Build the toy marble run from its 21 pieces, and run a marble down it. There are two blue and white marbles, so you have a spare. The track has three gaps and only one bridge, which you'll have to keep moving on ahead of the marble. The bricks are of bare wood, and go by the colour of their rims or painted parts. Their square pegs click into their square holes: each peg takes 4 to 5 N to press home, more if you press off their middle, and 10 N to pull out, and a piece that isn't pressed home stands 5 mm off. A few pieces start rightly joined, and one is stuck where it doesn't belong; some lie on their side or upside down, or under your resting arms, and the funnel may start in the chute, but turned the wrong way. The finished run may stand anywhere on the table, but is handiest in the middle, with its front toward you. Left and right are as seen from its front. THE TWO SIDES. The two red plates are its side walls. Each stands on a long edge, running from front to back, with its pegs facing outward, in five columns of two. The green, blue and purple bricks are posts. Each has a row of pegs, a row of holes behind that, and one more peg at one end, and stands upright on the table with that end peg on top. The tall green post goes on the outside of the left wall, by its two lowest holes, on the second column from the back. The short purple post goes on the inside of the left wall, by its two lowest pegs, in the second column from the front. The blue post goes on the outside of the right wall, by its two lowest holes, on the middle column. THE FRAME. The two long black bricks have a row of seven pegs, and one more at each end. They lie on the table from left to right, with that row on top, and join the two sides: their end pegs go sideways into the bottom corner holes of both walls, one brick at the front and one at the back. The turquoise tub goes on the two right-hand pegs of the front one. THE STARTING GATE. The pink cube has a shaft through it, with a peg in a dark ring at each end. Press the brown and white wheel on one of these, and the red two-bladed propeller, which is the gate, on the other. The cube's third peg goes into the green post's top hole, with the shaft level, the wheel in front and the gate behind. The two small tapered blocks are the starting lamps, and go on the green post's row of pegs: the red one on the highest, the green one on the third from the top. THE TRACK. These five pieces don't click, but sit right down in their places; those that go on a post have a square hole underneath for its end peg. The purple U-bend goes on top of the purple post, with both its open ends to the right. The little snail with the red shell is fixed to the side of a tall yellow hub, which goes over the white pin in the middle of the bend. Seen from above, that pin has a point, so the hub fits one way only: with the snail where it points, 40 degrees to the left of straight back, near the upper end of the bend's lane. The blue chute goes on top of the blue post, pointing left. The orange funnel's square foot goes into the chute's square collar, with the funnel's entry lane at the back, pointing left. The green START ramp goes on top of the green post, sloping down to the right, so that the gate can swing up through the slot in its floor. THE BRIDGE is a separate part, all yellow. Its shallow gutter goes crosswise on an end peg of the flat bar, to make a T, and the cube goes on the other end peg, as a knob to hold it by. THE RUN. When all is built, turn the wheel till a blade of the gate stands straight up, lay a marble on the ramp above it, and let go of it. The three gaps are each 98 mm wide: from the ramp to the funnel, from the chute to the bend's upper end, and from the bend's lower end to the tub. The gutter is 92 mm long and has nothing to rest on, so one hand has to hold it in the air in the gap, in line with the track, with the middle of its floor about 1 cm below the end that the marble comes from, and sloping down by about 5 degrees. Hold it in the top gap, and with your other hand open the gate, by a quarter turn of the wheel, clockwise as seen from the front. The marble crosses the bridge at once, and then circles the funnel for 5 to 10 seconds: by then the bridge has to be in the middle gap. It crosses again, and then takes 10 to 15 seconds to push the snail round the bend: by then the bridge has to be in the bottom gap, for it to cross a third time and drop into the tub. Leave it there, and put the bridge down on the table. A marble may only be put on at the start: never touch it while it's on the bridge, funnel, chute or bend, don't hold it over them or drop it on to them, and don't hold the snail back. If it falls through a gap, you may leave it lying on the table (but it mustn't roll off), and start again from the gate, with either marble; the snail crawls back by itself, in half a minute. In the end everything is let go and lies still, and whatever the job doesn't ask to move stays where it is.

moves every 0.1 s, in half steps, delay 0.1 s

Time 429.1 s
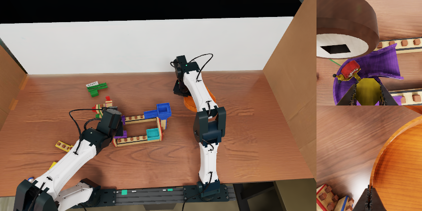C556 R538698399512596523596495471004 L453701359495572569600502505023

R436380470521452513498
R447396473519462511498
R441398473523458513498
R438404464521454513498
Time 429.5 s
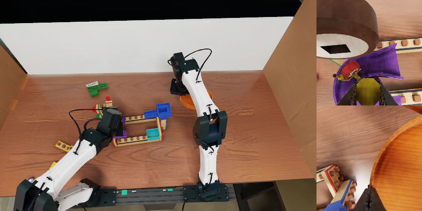C556 R531690395505597525599498489004 L453701359495572569600502505023

R431412454521446513498
R429422448519442513498
R431436444519440513498
R433446444517440513498
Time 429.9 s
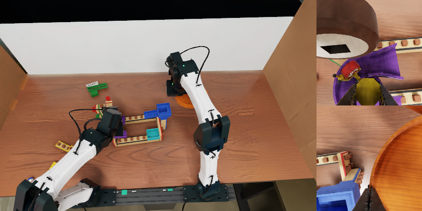C556 R523684389495596528599502513004 L453701359495572569600502505023

R435452442517440513498
R435452440517440513498
R437450438519440515498
R438450436519440515498
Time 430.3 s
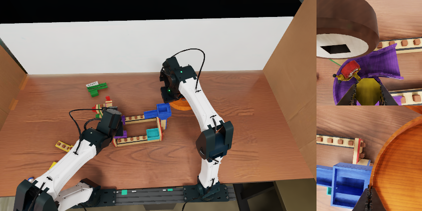C556 R516684381485595527592504539004 L453701359495572569600502505023

R440450434521440517498
R442452433521440517498
R446454431521440517498 L500504500
R448456433521444517498 L498508500
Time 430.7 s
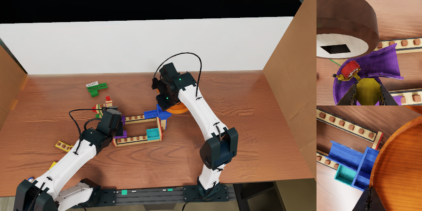C556 R509684373474593525578505562004 L453701359495572569600502505023

R457456449519456517498 L498508500
R462458456519462515498 L500508500
R466460460517466515498 L498510498500502500490
R466460458517466515498 L498510500
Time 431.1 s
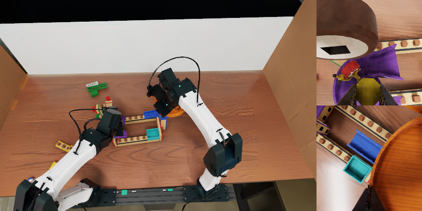C556 R505684366467592523565504576004 L453701359495572570600502505023

R468458462517470517498 L498512498
R472456468515476517498 L498514498
R475462475513482515498 L498514498
R477466481513484515498 L498512498
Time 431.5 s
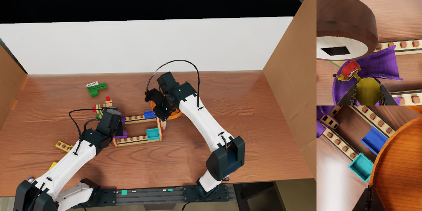C556 R504685362463591521557503582004 L453701359495571570600502505023

R479472483511486515498 L498512498
R479476481509486513498 L498512498
R477474481507488512498 L498512498
R479472481507490512498 L498512498
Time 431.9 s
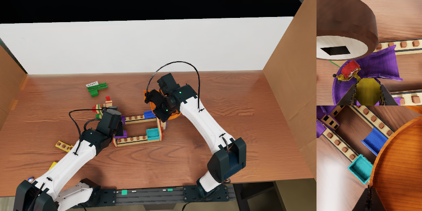C556 R503686362462590523554501584004 L453701359495571570600502505023

R479472481505490512498 L498512498
R479472481505490512498 L498510498
R479472481505490512498 L500506498
R479472481503490512498
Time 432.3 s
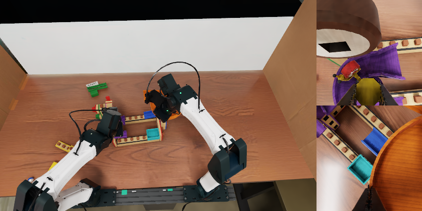C556 R503686362462589523554501584004 L453702359495572570600502505023

R479470481503490512498
R477470481503490512498
R477470481503490512498
R477470481503492512498
R477470481503490512498
R477470481503490512498
R477470481503490512498
R477470481503492512498
R500500500500500500498
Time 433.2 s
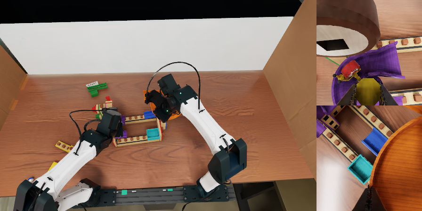C556 R503686362462589523554501584004 L453703359496572569600502504023

R500500500
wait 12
R500500500
hold
hold
hold
hold
hold
R500488500 L500500502
R500480500 L500500504
R500474500 L500498504
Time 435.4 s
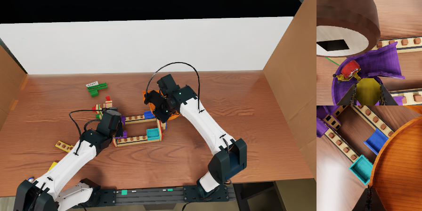C556 R503686361462589523553501585004 L453703359496572570600502504023

R490474501502498504498
R480472503503496510498
R478474503503496512498
R474474501503496512498
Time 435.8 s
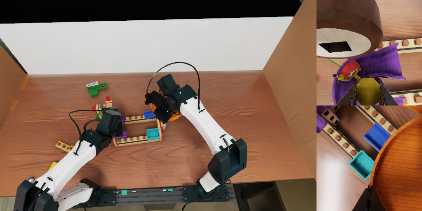C556 R504686361464591522554502584004 L453703359495572570600502505023

R470474496503494514498
R470478496503494514498
R474482499503494514498
R478484499503494512498
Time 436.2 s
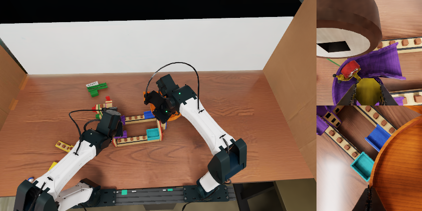C556 R503685361463590522555502584004 L453703359496572569600502504023

R482486495501494510498
R484486493501494510498
R484486493501494510498
R484486493501492510498
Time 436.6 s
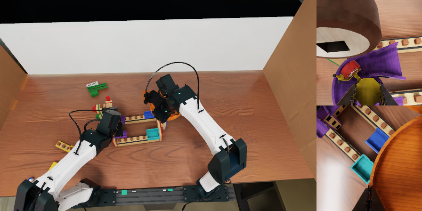C556 R503685361462590523555502583004 L453703359496572569600502504023

R484484495501492510498
R484484495501492510498
R484484495501492510498
R484484495501492510498
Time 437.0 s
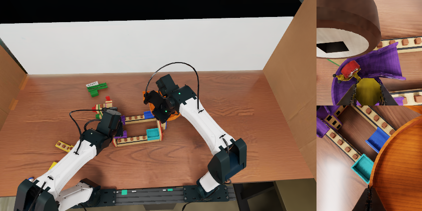C556 R502685361462590522555503584004 L453703359496572569600502504023

R484484495502494508498
R486484495502494508498
R486484497504494508498
R486484495502494508498
R486472495502494508498 L500504500
R486460495502494508498 L500508500498500502490
R484456499503494510498 L500510500
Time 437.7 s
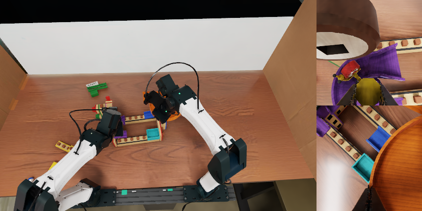C556 R503685360462590521555503584004 L453703359496572569600502504023

R476458503507490514498 L500510500
R470466502509488517498 L500510498496500502490
R468472500507488518498 L500510498
R468474498507486518498 L500508500
